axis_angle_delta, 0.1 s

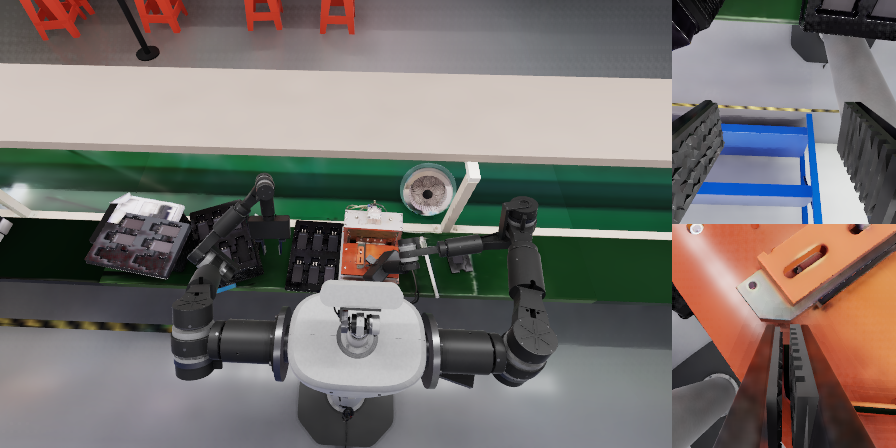R 378 -62 138, 32 42 -85, 78 -62 -1, 4. L 391 305 232, -50 -3 -86, 6 -100 0, 53. Camera -175 31 1445, 49 3 -87, 5 -100 -1

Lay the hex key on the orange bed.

right position: 0.1 -0.1 -0.3; rotation: -0.56 0.58 0.59 0.1; gripper: 0.0
left position: 0.0 0.0 0.0; rotation: 0.22 -0.96 0.17 0.1; gripper: 5.2
